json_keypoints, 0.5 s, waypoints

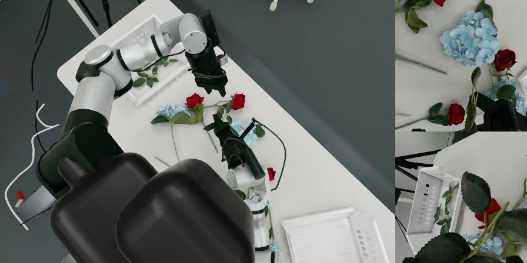R 347 93 235, 37 82 -45, 20 -54 -82, 65. L 401 183 301, -3 -54 -84, 32 -80 50, 50. Camera 153 20 1056, 13 13 -98, 72 -69 0
{"right": {"points": [303.2, -5.2, 289.1, 338.9, 115.5, 270.2, 355.8, 69.7, 200.6]}, "left": {"points": [404.9, 247.7, 401.6, 412.1, 154.9, 318.2, 389.9, 211.2, 283.0]}}

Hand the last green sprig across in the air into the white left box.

{"right": {"points": [301.5, 6.3, 291.5, 338.6, 118.5, 261.2, 348.3, 96.7, 224.3]}, "left": {"points": [405.1, 248.5, 401.8, 412.6, 155.7, 318.4, 390.3, 212.3, 283.0]}}
